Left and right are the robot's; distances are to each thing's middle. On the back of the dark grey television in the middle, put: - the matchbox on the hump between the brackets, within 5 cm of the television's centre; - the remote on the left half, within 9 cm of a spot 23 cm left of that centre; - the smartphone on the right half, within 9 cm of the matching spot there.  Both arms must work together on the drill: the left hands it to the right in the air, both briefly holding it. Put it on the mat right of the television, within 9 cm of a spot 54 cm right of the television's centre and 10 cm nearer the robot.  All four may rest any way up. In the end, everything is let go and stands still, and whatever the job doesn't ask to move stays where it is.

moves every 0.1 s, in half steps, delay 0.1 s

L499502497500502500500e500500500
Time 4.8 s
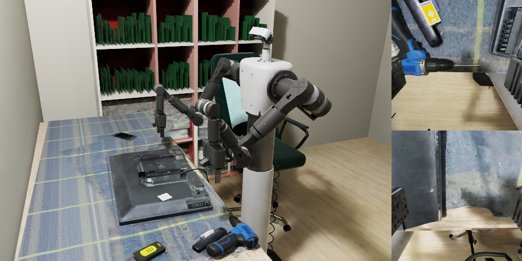C520 R445702778498600499467501594080e505685807 L520673573501600497465503594080e554668615

L496510494499510497500e503502499
L492522487499520496500e505506498
L487532478498530495500e508508495
L484542473498538493500e511510493
L486552469499544491500e513512492
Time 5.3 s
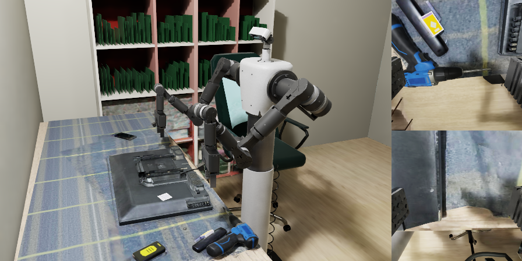C520 R445702778498600499467501594080e505685807 L516679568503600494488506599080e556669614

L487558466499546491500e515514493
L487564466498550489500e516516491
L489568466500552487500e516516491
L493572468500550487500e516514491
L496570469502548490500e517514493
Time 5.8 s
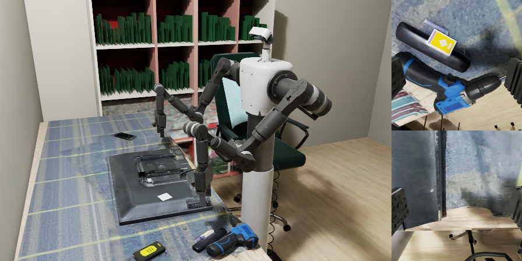C520 R445702778498600499467501594080e505685807 L511694560508599490532507595080e559672612

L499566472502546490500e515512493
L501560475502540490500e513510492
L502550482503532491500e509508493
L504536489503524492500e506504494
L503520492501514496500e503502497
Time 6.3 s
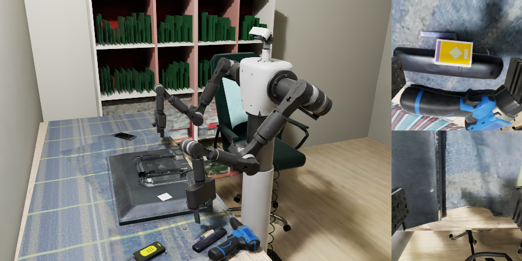C520 R445702778498600499467501594080e505685807 L510710553512598487565502576080e563675610

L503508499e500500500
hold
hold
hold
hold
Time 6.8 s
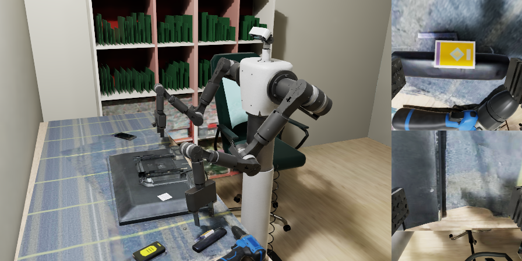C520 R445702778498600499467501594080e505685807 L510712553512598487568501573080e563676610

hold
L501510498500500500492
L501524498501500498492
L503530499
L503530497e521516482
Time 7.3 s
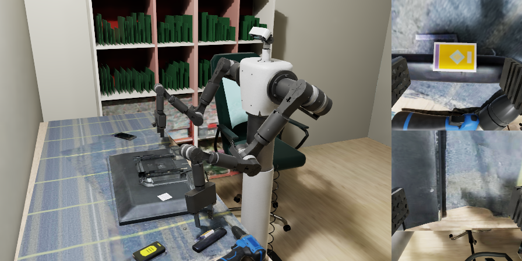C520 R445702778498600499467501594080e505685807 L510714552513598487568501573072e564676610

L503528497e525518477
L506516494
L505518498
L503524499
L504528499498502499500e520512486
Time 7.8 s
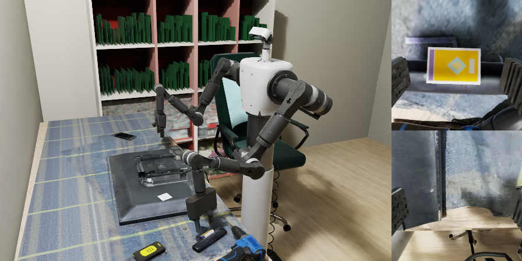C520 R445702778498600499467501594080e505685807 L511721552513598488568500573072e568679607

L503528499e521512482
L506526494
L504518495
L503510499501500498469
L502504501501500498469
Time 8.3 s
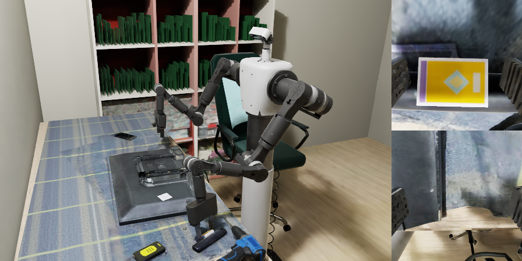C520 R445702778498600499467501594080e505685807 L511726551513598487569501573065e571681605

L500500500500500500484
hold
hold
hold
L500488500500500500506
L500476500
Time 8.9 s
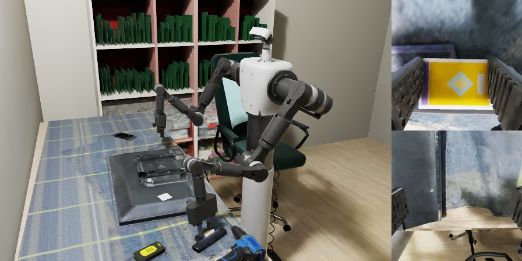C520 R445702778498600499467501594080e505685807 L512727552514598487569500573046e571681605

L500470500e500496483
L498470499e499496478
L499470496
L499470497
L499474497
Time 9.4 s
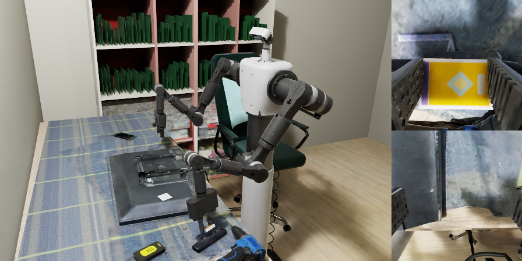C520 R445702778498600499467501594080e505685807 L512720552514598487569500573046e571680603

L499486497
L498496499
hold
hold
L496498501e498498499
L483496507499498504500e496496501
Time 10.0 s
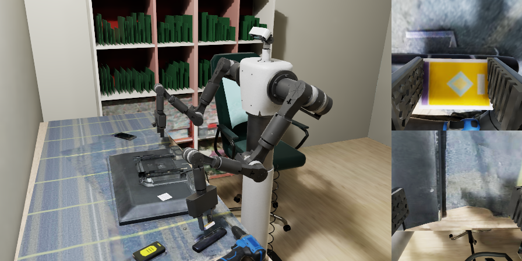C520 R445702778498600499467501594080e505685807 L512717552514598487569500573046e569679602

L463492514497498508500e491494501
L444488525496498511500e487492500
L428482534495496515500e483488500
L416476544494494517500e480486501
L405472557495494519500e476482502
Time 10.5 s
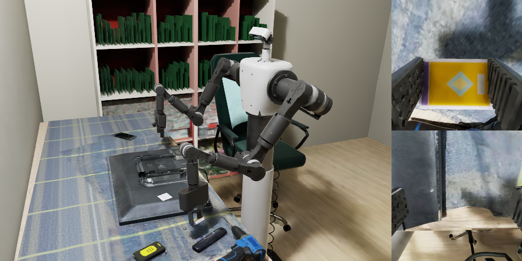C520 R445702778498600499467501594080e505685807 L499714557504599484565509575046e567677602

L395468568496496522500e475480504
L392466580498494525500e473480503
L391462595499492527500e473478505
L393462608503492527500e470476506
L397460620506494525500e468472507
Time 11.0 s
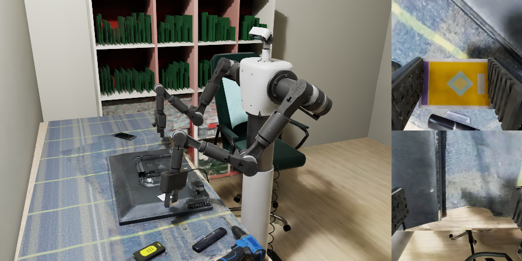C520 R445702778498600499467501594080e505685807 L471706578483597482554524580046e560672603

L405460627508494526500e468472507
L415462635510492525500e469470508
L428464642513492522500e469470510
L437468645515492518500e468468512
L449472647517492517500e470468513
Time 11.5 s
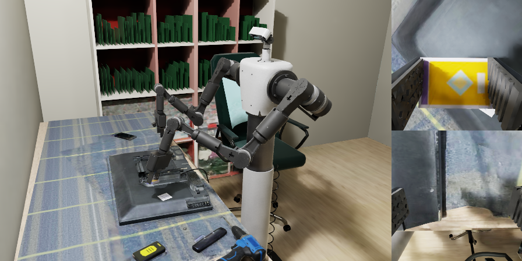C520 R445702778498600499467501594080e505685807 L448697613463592490541526588046e552665605

L463476644518494515500e473470511
L474484637517494512500e476472513
L486490629516492508500e476472513
L493494619517494506500e478474513
L499496608515494505500e481476512
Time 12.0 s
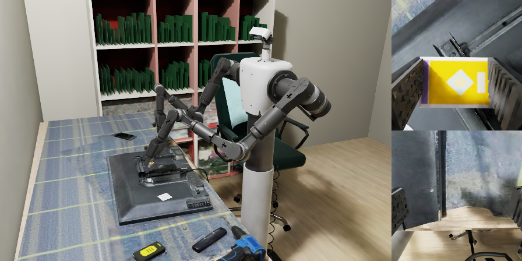C520 R445702778498600499467501594080e505685807 L441693649453588502530513594046e546658608

L506500596514494503500e483478511
L506502583512494502500e485480512
L508504567511494500500e488482510
L509506552509496499500e491486507
L508504537e494490504
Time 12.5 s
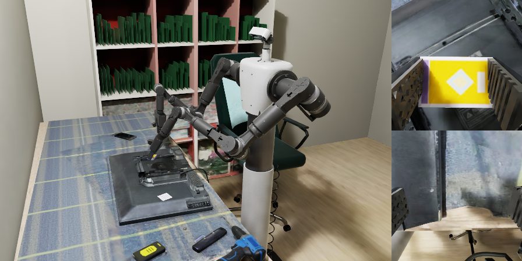C520 R445702778498600499467501594080e505685807 L442693671452587511524502597046e542653611

L505502521e497494503
L501500509e499498502
hold
hold
hold
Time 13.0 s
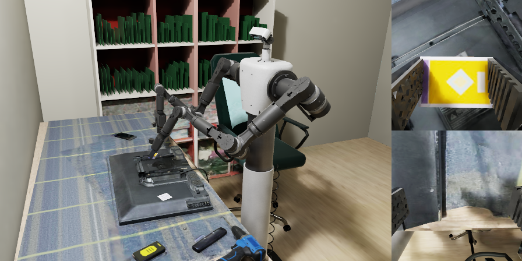C520 R445702778498600499467501594080e505685807 L443694675452587511524501597046e541652612

hold
L500512500502500501500
L500524500
L502530501e519536524
L503532499e523542532
L506526506
L503524503
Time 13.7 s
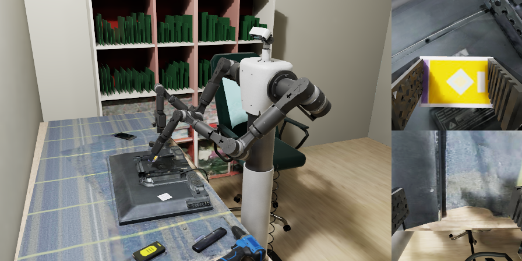C520 R445702778498600499467501594080e505685807 L443699676451586512524500597046e544658615

L499526502503498499500
L502530501e515524516
L502530501e517526519
L504524506
L503514503
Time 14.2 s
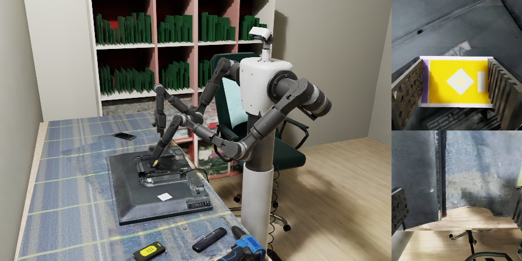C520 R445702778498600499467501594080e505685807 L443705676451586512523499597046e547661618

L500510500
L500506500500500500521
L500504500500500500521
L500502500500500500510
hold
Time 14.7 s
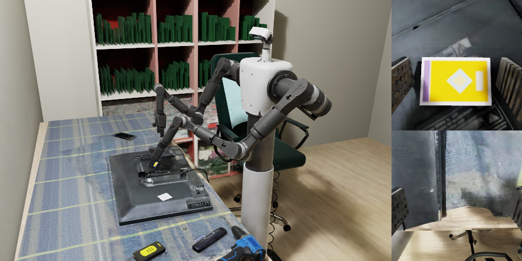C520 R445702778498600499467501594080e505685807 L443707676451586512523499597066e547662618

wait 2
L502488501
L500476500
L500470500
L498468499e498496506
L497468501e495496507
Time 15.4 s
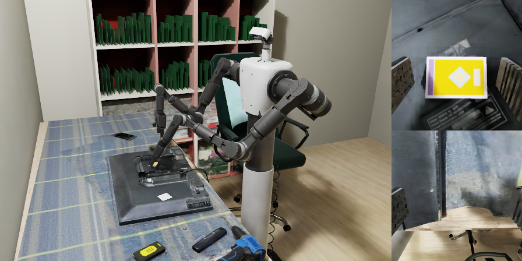C520 R445702778498600499467501594080e505685807 L443703675452587512523499597066e547661618

L499470504
L499470502
L500474500
L500486500
L500496500
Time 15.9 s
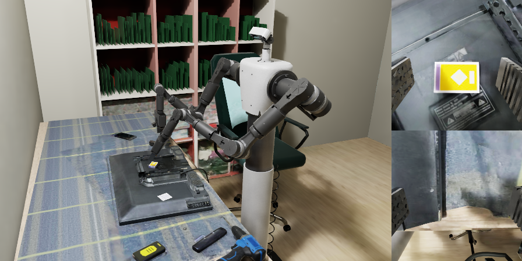C520 R445702778498600499467501594080e505685807 L443697676452587512523499597066e546660619

hold
hold
L498498493e501500498
L495494473500496500500e504504495
L491490443501490498500e507510492
L486488414503484499500e512514490
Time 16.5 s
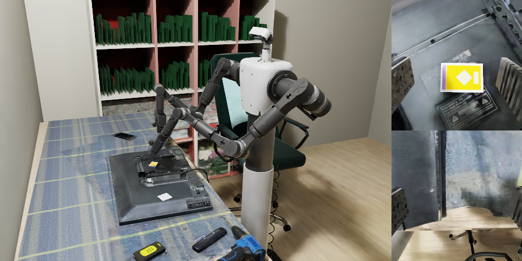C520 R445702778498600499467501594080e505685807 L442695672451587511521499598066e546660618

L488486385503478497500e516520485
L498490359504474495500e521524482
L506494334504470495500e525528479
L522502315503466492500e529530479
L542510300503464491500e531530479
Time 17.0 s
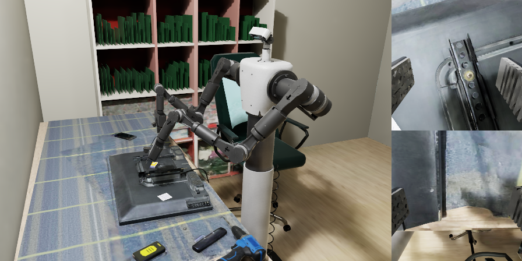C520 R445702778498600499467501594080e505685807 L442692637453588502499497600066e551665614

L564518293505460487500e535532481
L587530289505458485500e537530481
L609536297505458485500e538532484
L630542309506458483500e539530486
L646546329509458482500e536528488
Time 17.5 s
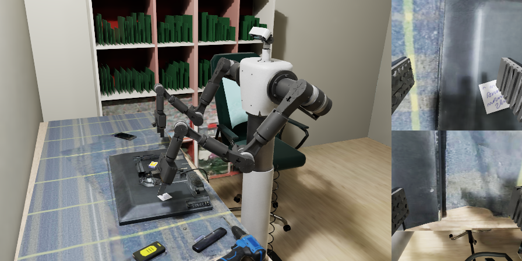C520 R445702778498600499467501594080e505685807 L463698583466594490464496593066e559673610

L653546351509458480500e534524489
L655542375509462482500e531522492
L648538400510466484500e529520496
L633534425510470484500e525516496
L611526446507476488500e520512497
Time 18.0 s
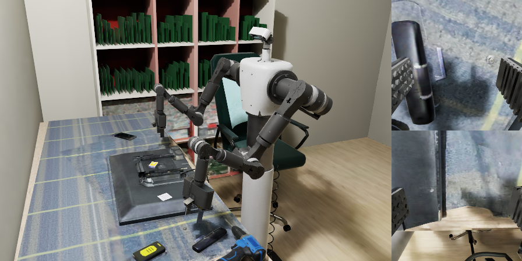C520 R445702778498600499467501594080e505685807 L502708550486599490434498575066e567679608

L583518464505482491500e516510497
L549512482504490495500e509506499
L517504493e504502499
L504502499
hold
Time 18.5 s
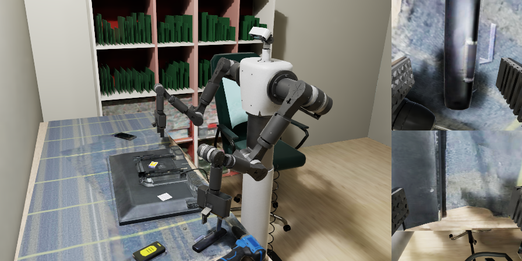C520 R445702778498600499467501594080e505685807 L517712543493599492426500568066e570681607

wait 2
L499512502500502500494
L498524506500502500494
L499528508
L499528508500502500500e523516495
L501530509500504500500e526518492
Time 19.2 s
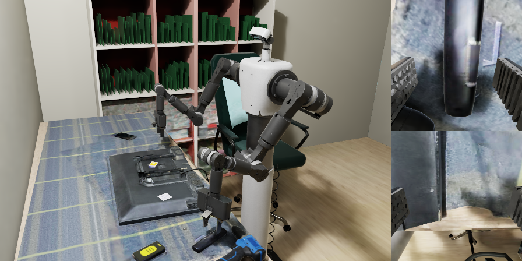C520 R445702778498600499467501594080e505685807 L517716544492599492427500568061e572682608

L503522503
L501520503
L500524500
L502530501e520512490
L502530501e524512487
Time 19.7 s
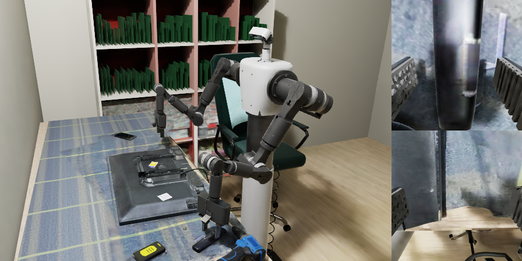C520 R445702778498600499467501594080e505685807 L516722545492599492428500569061e576685608

L505530498
L503522499
L502516501
L500512500
L502510501e513506488
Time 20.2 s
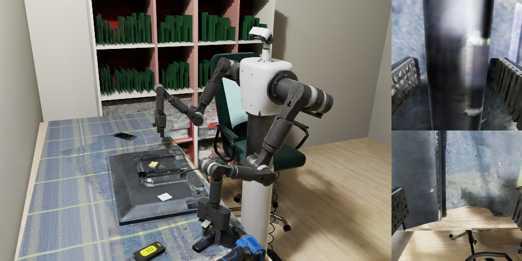C520 R445702778498600499467501594080e505685807 L517728545492599492428500569061e580687606

L502508501e514506486
L503506499500500500468
L500502500500500500468
L500500500500500500482
L500500500500500500488
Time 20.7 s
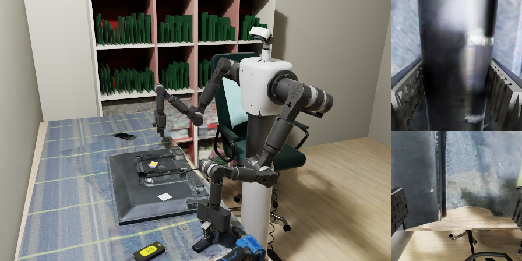C520 R445702778498600499467501594080e505685807 L517729545492599492428500569042e582688605

L500500500500500500488
L500500500500500500488
L500488500
L500476500
L498470499
L498470499
L498470499
